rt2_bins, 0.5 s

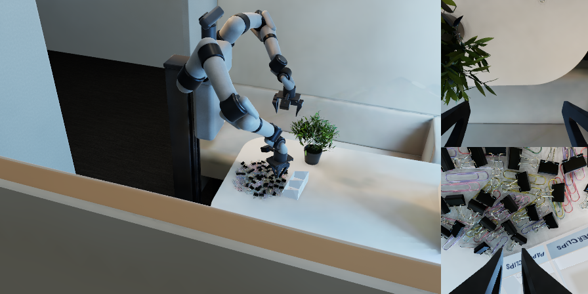R 377 -87 66, -1 0 -100, 60 80 -1, 17. L 341 192 224, -2 2 -100, -100 -3 2, 89. Base. Camera 642 -1595 1248, -27 78 -56, 94 33 0

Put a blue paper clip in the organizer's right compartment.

0 78 133 129 128 126 177 203 128 128 128 128 128 128 2 128 128 128
